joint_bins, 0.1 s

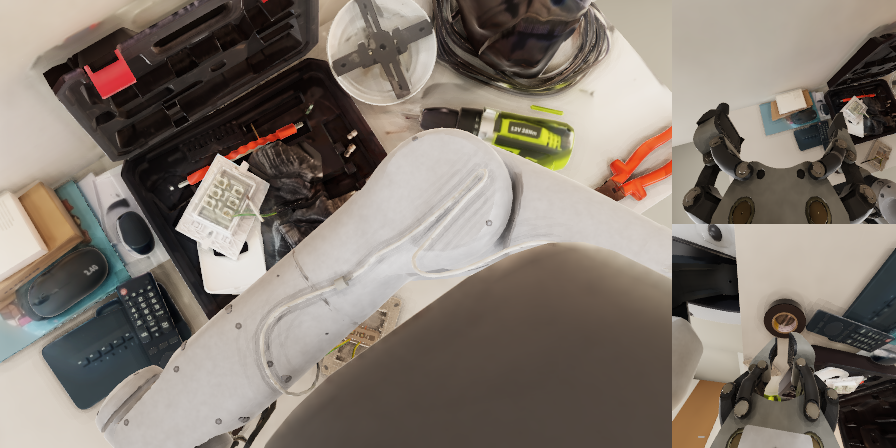R joints -7 -109 -22 -73 -12 -6 73, 232 165 67, -1 -1 -100, 97 25 -1, 14. L joints 79 -53 -112 -124 36 -5 -76, 458 350 343, 79 -21 -58, -25 -97 1, 121. Camera 193 18 1012, 16 -10 -98, -54 -84 0

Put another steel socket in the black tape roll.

134 142 129 115 127 124 127 30 128 128 128 128 128 128 128 255
